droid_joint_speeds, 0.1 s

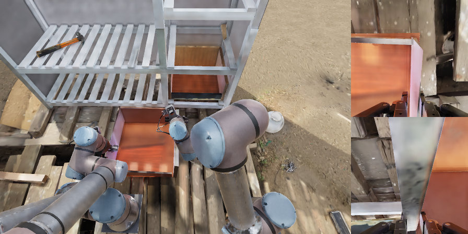R joints 123 -56 122 -199 -110 27, 514 71 182, 73 5 -68, 0 100 7, 21. L joints 81 -114 158 -147 -84 -8, 290 426 186, 25 7 -96, 0 100 7, 20. Camera -109 36 1076, 57 4 -82, 3 -100 -3

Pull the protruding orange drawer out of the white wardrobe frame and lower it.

[0.01, -0.16, -0.02, 0.25, -0.02, 0.00, 0.43, 0.01, 0.00, 0.00, -0.02, 0.00, 0.00, 1.00]
